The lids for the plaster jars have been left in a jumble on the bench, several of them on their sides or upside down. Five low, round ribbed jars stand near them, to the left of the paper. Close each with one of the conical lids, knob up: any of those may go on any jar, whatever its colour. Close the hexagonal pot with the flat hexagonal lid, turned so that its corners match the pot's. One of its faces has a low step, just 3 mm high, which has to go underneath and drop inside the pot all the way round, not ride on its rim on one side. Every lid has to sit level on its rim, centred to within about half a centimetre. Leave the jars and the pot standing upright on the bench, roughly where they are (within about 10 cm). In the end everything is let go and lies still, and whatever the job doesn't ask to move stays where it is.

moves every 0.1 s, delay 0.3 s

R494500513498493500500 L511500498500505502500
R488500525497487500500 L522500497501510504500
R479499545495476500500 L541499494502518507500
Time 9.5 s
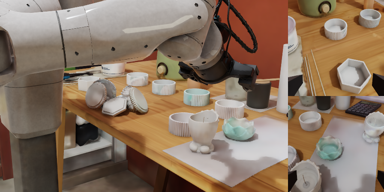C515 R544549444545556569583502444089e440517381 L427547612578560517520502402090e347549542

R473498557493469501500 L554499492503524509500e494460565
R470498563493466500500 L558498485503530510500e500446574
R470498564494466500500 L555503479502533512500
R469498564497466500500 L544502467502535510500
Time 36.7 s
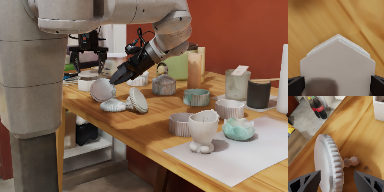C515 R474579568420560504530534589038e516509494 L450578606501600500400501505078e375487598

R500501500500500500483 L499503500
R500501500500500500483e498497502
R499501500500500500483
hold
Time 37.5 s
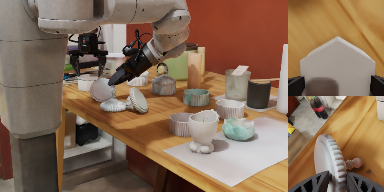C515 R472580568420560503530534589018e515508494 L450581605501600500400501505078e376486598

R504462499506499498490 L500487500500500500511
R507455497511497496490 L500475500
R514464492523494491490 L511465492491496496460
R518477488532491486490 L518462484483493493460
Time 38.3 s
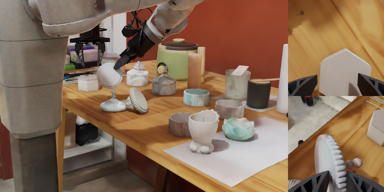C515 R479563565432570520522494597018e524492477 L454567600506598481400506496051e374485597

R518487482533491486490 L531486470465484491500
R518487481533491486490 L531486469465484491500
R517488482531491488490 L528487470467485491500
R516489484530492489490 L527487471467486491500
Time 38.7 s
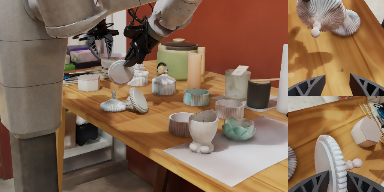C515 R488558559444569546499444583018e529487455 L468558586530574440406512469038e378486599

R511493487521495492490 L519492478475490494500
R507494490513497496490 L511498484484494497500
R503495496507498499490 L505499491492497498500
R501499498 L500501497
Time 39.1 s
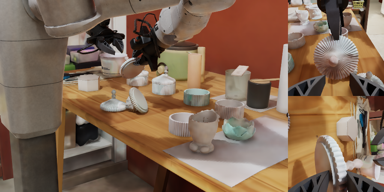C515 R495554553450554567475416549018e530493435 L481551574552535422416504446038e380491601

hold
hold
hold
hold
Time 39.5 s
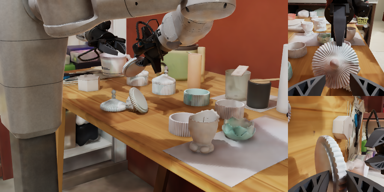C515 R496553552450550571471413540018e529496430 L483551571556526421418500442038e381493601

hold
hold
hold
hold
L507501492501500501500
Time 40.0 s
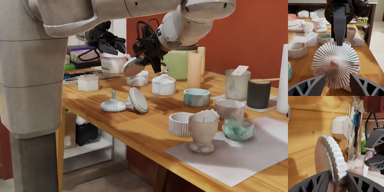C515 R496553552450549571472413540018e529496430 L483550571556525421418500442038e381493601

L514503484502499501500
L515504479
L513505479
L511506481
L509506483
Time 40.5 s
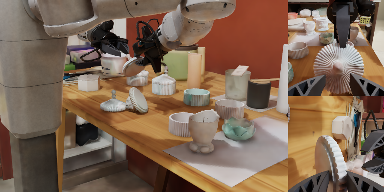C515 R496553552450549571472413540018e529496430 L486551567557527422419500441038e383492601

L505504490501501501463
L501502495501501501463
L501500499501501500477
L500499499500501500488
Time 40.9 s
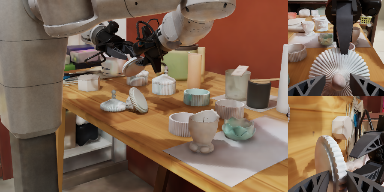C515 R496553552450549571472413540018e529496430 L491553561557527422419500441030e387491602

L500500499500501500488
L500500498500500500488
hold
hold
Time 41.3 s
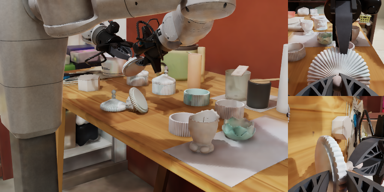C515 R496553552449549571472413540018e529496430 L491553561556528422419500441013e388491602

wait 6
R499500500500500500522
R499500500500500500522
R499500500500500500517
L500500502
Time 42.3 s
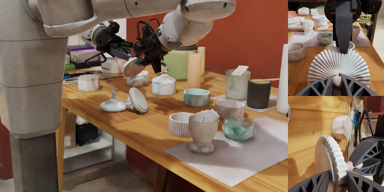C515 R496553552450549571472413540020e529496430 L491553561556528422419500441013e388491602

L500500502
hold
hold
R505495493
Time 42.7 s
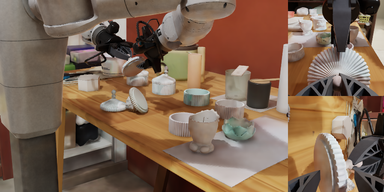C515 R496553552450549571472413540039e529495429 L491553560556528422419500442013e388491602

R511489485
R508493480492499493500 L514503501505497505490
R501499478485498486500 L527506501510495510490
R483510487479495480500 L545507498517493517490
R471523497475494477500 L559510498522490523490
R463528500473491476500 L566508495525490524490
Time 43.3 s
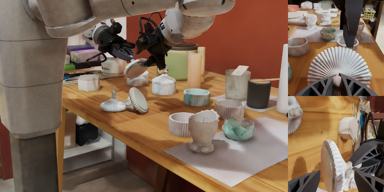C515 R499551545453558566466419548039e527492427 L494555562558535426421498438013e392488602

R464527500472491476500 L566510495526490525490
R467525502474493477500 L561510494523491523490e586479462
R470523503477493478500 L556509493521493520490e582494456
R478517503483494484500 L540510493514495515490
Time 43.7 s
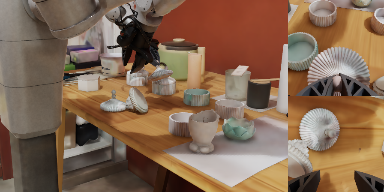C515 R488560543473590535442456568039e526478447 L518560563550573453436495424013e414475596

R484511503489496489500 L529507492509497510490
R494505502495499494500 L513506497505499505490
R498502502 L505503497
L500503499
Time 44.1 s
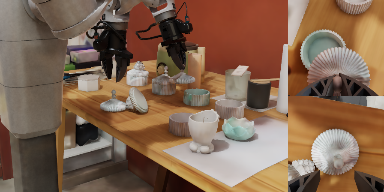C515 R478568543496600504430494571039e516469477 L537563562532593479446500416013e442470581

L500502499
L499502498
L499502498
L500502499
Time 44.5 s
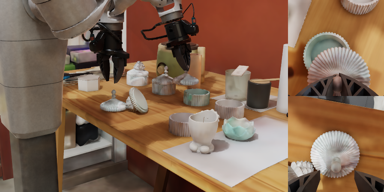C515 R477569544499600502429498571039e513468482 L539564562529594482446501416013e447471578

hold
hold
hold
hold
R500510500 L508502500
